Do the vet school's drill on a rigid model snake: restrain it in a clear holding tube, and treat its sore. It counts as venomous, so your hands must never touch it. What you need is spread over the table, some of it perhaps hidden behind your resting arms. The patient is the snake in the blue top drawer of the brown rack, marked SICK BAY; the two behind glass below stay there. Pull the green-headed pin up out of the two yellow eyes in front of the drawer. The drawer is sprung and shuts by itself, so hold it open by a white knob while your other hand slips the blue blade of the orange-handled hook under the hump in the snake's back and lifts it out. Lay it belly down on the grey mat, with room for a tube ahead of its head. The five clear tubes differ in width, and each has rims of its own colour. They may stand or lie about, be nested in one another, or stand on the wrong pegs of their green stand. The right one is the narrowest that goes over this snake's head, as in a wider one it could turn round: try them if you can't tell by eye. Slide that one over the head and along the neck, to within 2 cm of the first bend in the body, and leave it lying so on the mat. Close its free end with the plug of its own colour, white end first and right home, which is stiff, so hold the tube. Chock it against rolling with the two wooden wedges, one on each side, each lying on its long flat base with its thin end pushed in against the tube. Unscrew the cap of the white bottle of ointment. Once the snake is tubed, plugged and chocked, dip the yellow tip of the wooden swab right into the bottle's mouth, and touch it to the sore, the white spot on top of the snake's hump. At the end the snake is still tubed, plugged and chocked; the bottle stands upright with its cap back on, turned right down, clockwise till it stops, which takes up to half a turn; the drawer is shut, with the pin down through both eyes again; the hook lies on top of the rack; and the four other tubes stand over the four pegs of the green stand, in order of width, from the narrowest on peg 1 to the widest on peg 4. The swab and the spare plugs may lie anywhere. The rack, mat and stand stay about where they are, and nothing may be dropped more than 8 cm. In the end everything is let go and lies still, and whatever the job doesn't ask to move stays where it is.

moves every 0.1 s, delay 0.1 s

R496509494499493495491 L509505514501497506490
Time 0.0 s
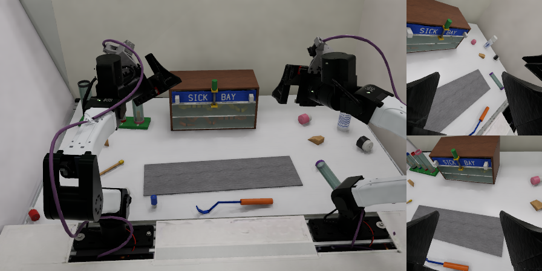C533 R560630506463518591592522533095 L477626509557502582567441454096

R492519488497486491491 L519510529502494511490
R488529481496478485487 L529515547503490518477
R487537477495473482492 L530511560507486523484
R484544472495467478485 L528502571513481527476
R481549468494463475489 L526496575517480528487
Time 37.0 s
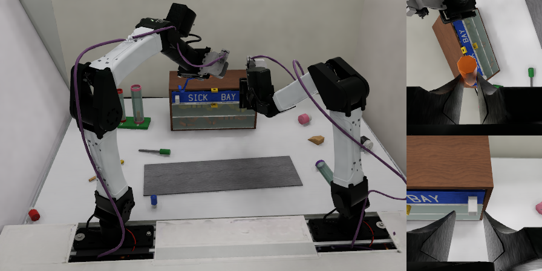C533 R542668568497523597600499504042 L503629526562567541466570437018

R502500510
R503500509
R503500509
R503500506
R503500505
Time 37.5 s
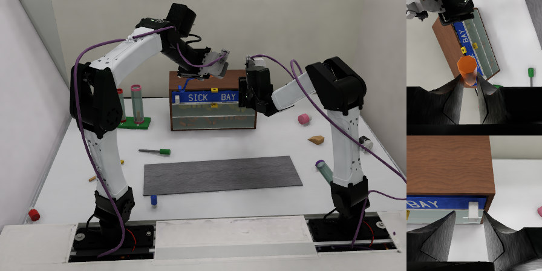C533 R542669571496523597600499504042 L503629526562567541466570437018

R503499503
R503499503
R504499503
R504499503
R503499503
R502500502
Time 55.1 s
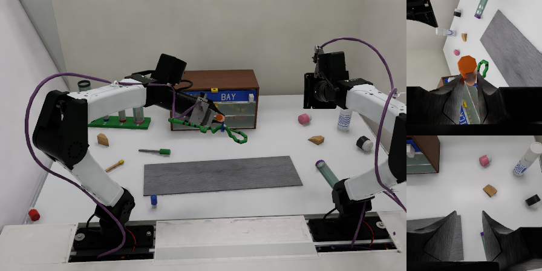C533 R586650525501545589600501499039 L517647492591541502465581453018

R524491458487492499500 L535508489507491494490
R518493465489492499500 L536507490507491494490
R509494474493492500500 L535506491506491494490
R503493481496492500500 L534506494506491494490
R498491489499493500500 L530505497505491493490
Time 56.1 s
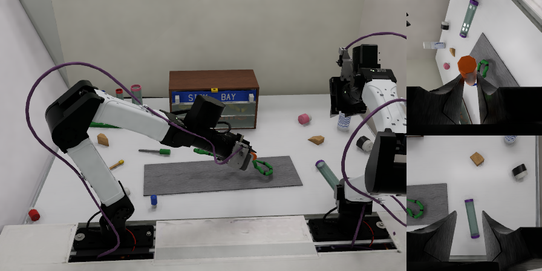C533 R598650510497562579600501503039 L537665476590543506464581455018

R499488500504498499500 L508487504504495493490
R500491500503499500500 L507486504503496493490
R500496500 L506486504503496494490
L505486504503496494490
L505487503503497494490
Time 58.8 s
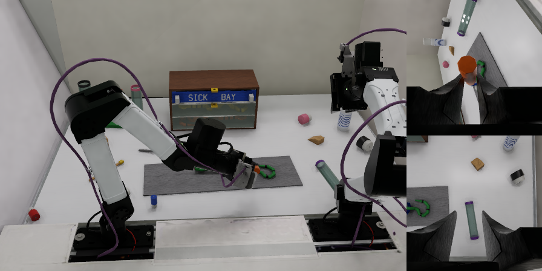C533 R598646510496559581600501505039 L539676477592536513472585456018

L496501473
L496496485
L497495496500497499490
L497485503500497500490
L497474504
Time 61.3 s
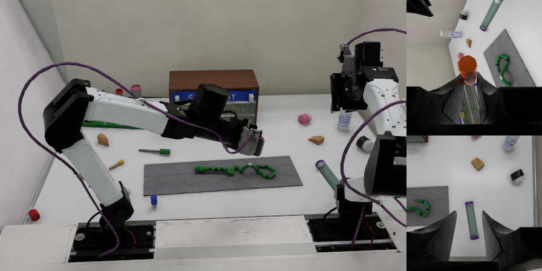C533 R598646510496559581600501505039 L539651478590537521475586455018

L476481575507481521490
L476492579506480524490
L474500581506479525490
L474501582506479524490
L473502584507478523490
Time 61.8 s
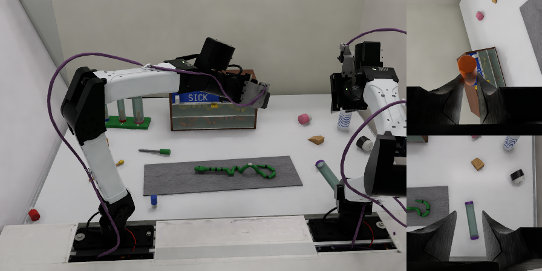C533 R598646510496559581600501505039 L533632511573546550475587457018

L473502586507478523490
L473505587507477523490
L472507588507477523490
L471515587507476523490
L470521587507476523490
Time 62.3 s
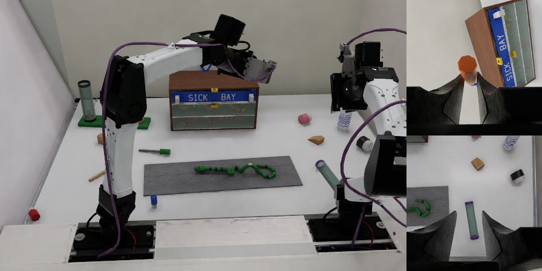C533 R598646510496559581600501505039 L526629546545552573471586457018

L471530582507477522490
L471536577506478521490
L474540560504482518490
L478539547503486515490
L482534531502490512490
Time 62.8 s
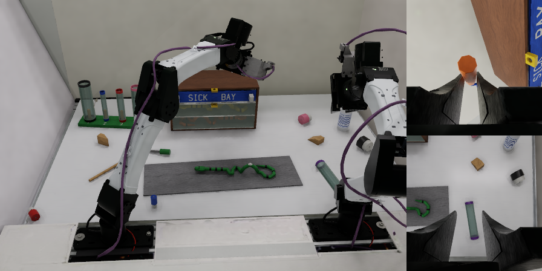C533 R598646510496559581600501505039 L520639576514551585467583455017

L487525525503492509490
L490515519504494507490
L492509517505496505490
L492506512504497504490
L493504510503498503490
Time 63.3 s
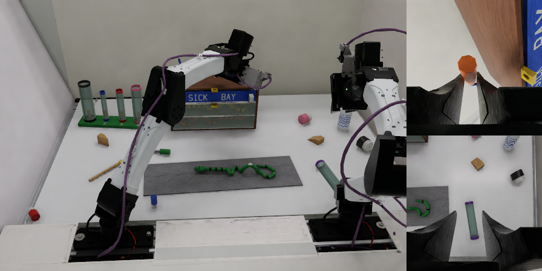C533 R598646510496559581600501505039 L517647582504551586464581454017

L493507508502498504490
L494509507501498504490
L494509507501498504490
L494510507500498504490
L495510506500499504490
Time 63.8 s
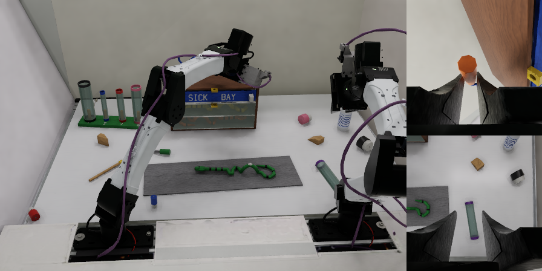C533 R598646510496559581600501505039 L517646583503549587464582456018

L496510504499499503490
L498505502
hold
hold
hold
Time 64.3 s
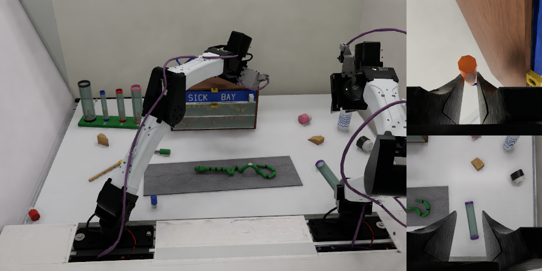C533 R598646510496559581600501505039 L515648584501549587462581455017

L501512499
L501523499
L501528499
L500521498
L501500500503500497490
L501495499503501497490
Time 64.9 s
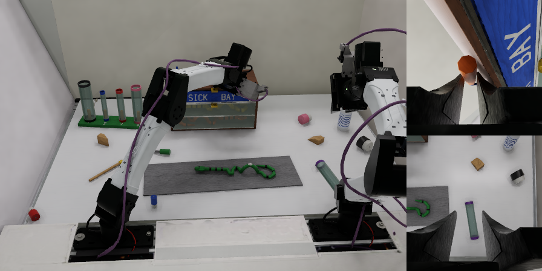C533 R598646510496559581600501505039 L515659585499550587461579454017

L500495497
L500496496
L500496495498502499521
L500496494498502499521
L499496494497502499520
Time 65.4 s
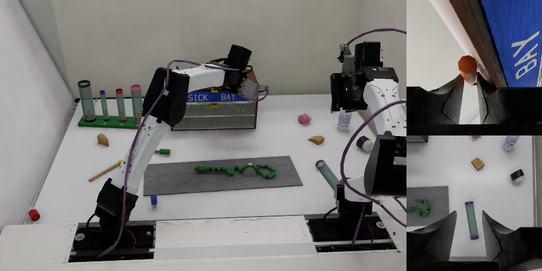C533 R598646510496559581600501505039 L516657586500546589463582457026

L498503493496501501500
L499503495496501501500
L499503497
L499502498
L500502499
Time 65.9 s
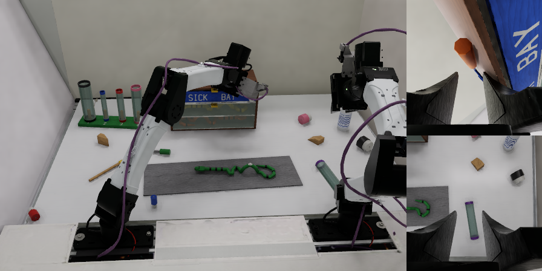C533 R598646510496559581600501505039 L515657584501548588462581456037

hold
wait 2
L500493497
L500485495
L500477488
L501469482
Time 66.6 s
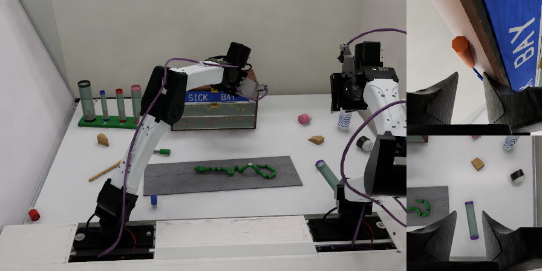C533 R598646510496559581600501505039 L515657583500550586461580454037

L502460477503500498500
L503452475505500497500
L500455471502499496500
L494463469498498496500
L477487462486495496509
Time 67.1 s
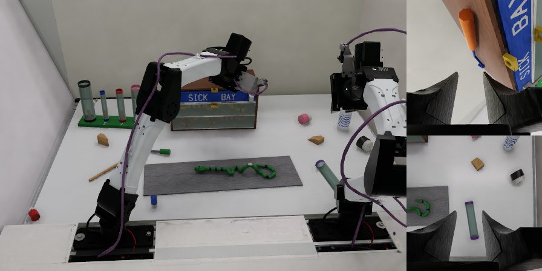C533 R598646510496559581600501505039 L513650577501554584460577450038

L463505456476494496509
L454524449467493495512
L447534446463493494507
L444544446461492494508
L446552444460493494500
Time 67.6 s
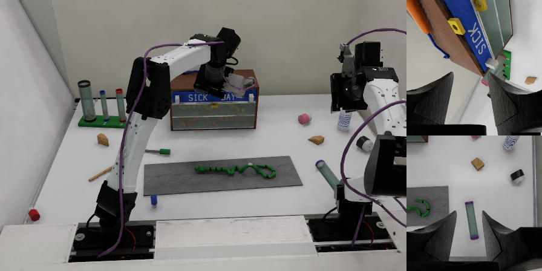C533 R598646510496559581600501505039 L498655559496580560467555424053

L455557446462494494500
L463558450464496494500
L473550459471497494500
L480541468477498494500
L487532478484500494500
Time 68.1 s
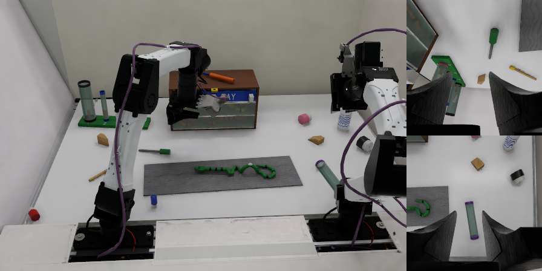C533 R598646510496559581600501505039 L478674541494598518477516404056

L491527484488501495500
L495520491492502496500
L498514495495503497500
L501509500497504497500
L502507501498504498500
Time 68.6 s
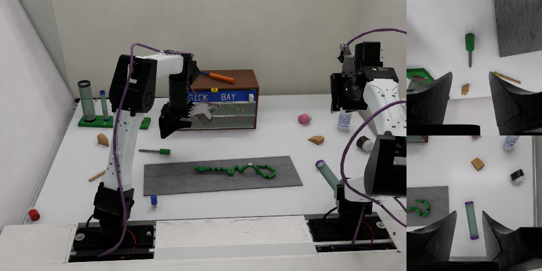C533 R598646510496559581600501505039 L473683533497600501483500401056

L503506502499504498500
L502505503500504499500
L502505503500504499500
L502505503500504499500
L502505503500504499500
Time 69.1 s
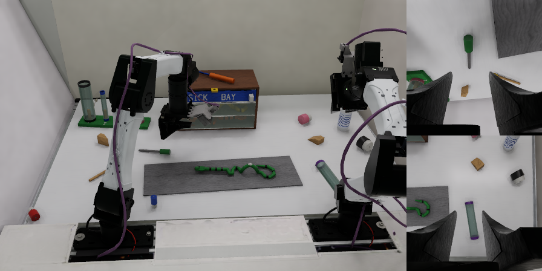C533 R598646510496559581600501505039 L473684533498600500482499402056

L502504503
L501504504
L501503504
L501503503
L501502502
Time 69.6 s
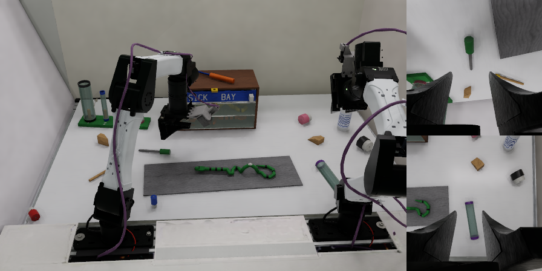C533 R598646510496559581600501505039 L473684533499600500478499402056

L501502501
hold
hold
L498513501500499500491
L496525502500499500491
L494534502499498500490
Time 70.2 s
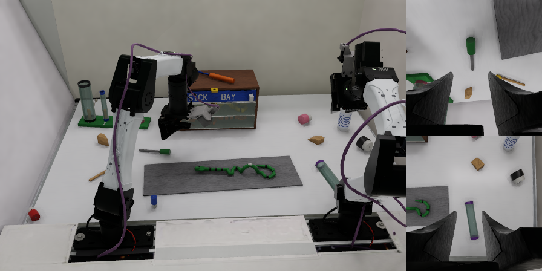C533 R598646510496559581600501505039 L473685534500600500478500402054

L494536504
L497533507
L500531507
L501525506
L502521506
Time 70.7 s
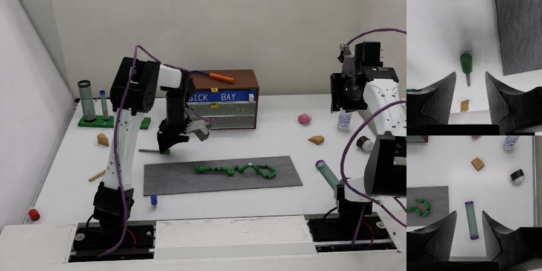C533 R598646510496559581600501505039 L471699533499600497480497402044

L501515505
L501512505
L501508503
L500505502
L500503500
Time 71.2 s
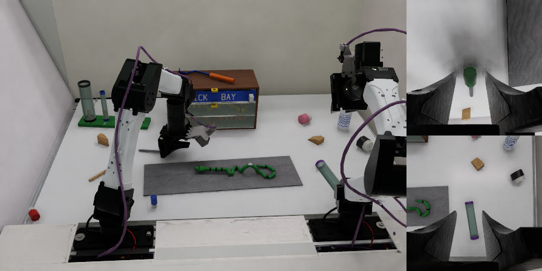C533 R598646510496559581600501505039 L471704534500600499480499402044

L499502500
hold
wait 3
L499502499500500500460
L499502499500500500460
L499502498499500501470
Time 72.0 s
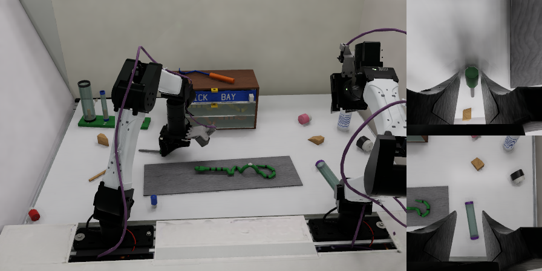C533 R598646510496559581600501505039 L471704535500600500480500402030

L500501498499500501483
L500501498499500500483
L500501499500500500483
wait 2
L500501498
L500501498
L500502498
L500501498
L500501497
L500501497
L500494498
L500486497
L500478498
L500470499
L501462500
L502455503502499499490
L503452504504497498490
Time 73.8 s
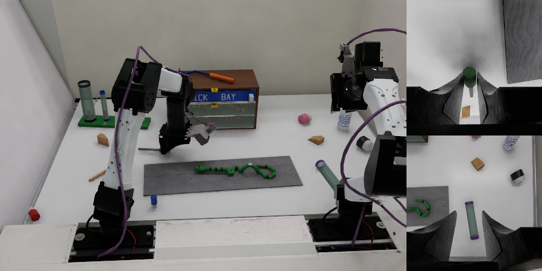C533 R598646510496559581600501505039 L471703534499600498480498402017

L504451503505496496490
L506447504507493494490
L507442506509491492490
L509438508511489491490
L510437509511487490490
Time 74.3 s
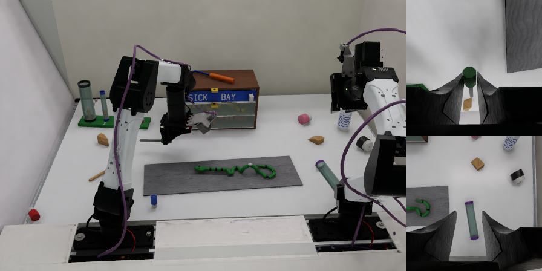C533 R598646510496559581600501505039 L473693536504600501483501401017

L512436509512486489490
L513436509512485487490
L514432509513483485490
L516428510515481483490
L518425513517479481490
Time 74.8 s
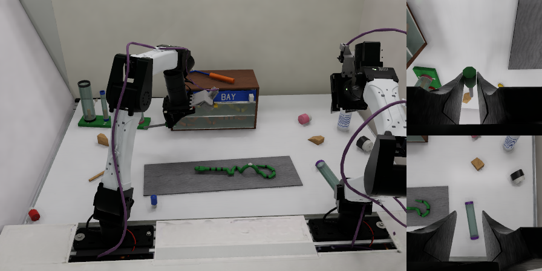C533 R598646510496559581600501505039 L477678541515598513498513401017

L520425513518478480490
L521427514519477479490
L523428518520477478490
L525430521522477477490
L527429523523477477490
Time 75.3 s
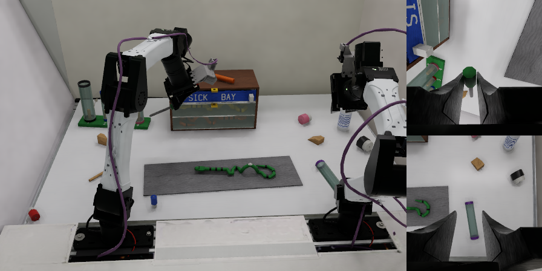C533 R598646510496559581600501505039 L482663545526592530524524406017

L527430523524477476490
L529429523525478476490
L528430523526477476490
L525433522525476477490
L523437522525476477490
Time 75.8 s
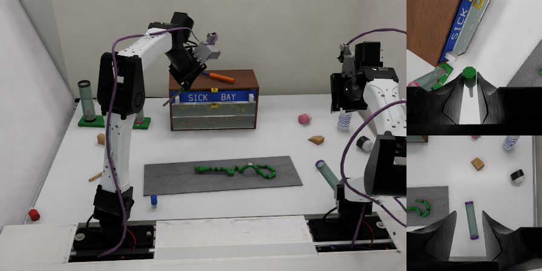C533 R598646510496559581600501505039 L490650552535577553551532420017

L522438523525475477490
L521438523525475476490
L520436523526475475490
L519436523527475475490
L518435522528474474490
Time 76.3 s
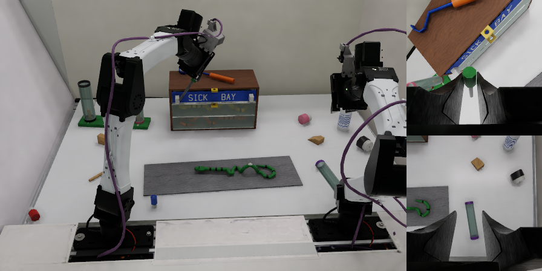C533 R598646510496559581600501505039 L498643558532561572574531440018

L518437522529474474490
L517438521529474473490
L516442521529474472490
L515445521529474472490
L514454521528474472490
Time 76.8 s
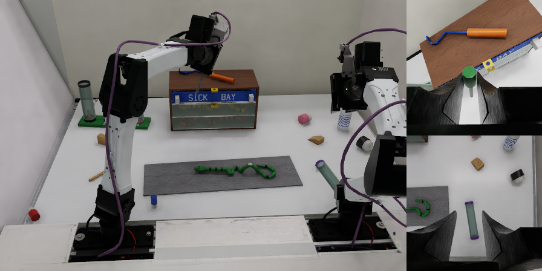C533 R598646510496559581600501505039 L505638565522539589591525466018

L514464520527475473490
L511477517522479477490
L507484512518483481490
L503482508515487484490
L501478505514490485490
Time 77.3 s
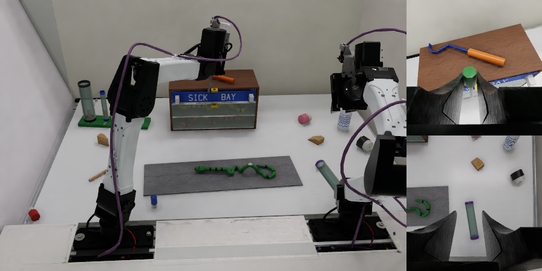C533 R598646510496559581600501505039 L510639570508520598598514489018

L502474502513492487490
L503475501511494488490
L504476500509495490490
L505477499508496491490
L504479499507496491490
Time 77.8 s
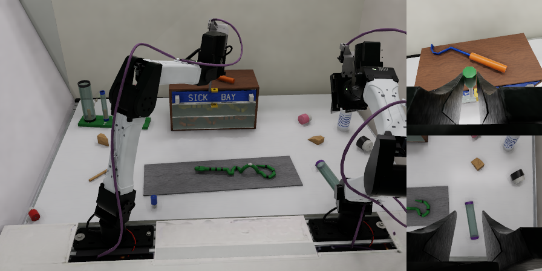C533 R598646510496559581600501505039 L509638572504515599599510494018

L505479499507497492490
L505479498507497492490
L504481499507497493490
L503484499505498494490
L501488500503499496490
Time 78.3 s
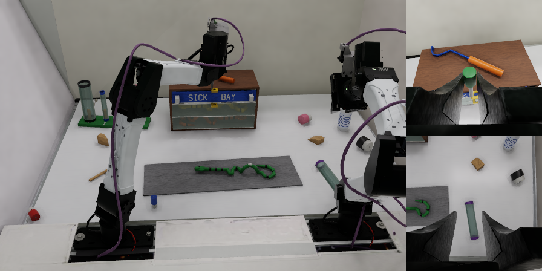C533 R598646510496559581600501505039 L510636571502510599600505497018

L499492500
L498494500
L499494500
L499495500
L499495500
L499495500
L499496500
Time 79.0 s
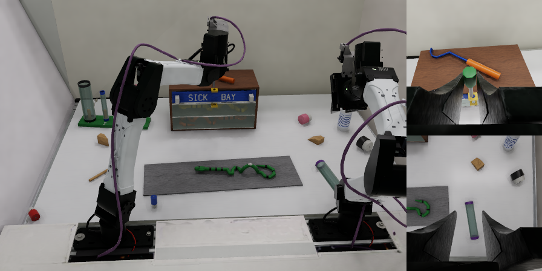C533 R598646510496559581600501505039 L511634571502508600600502498018

L499497500
hold
hold
hold
hold
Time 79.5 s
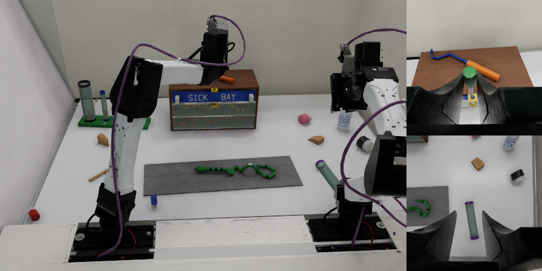C533 R598646510496559581600501505039 L511633571502508600600502498018

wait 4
L500498500
L501500501502500500490
L502502503
L502502503
L502502504
L502503504
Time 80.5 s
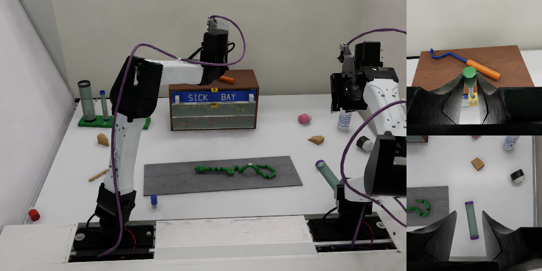C533 R598646510496559581600501505039 L511634571502509600600502498018

L502506503
L502509503
L502512503
L501517503
L501521503
L501524502
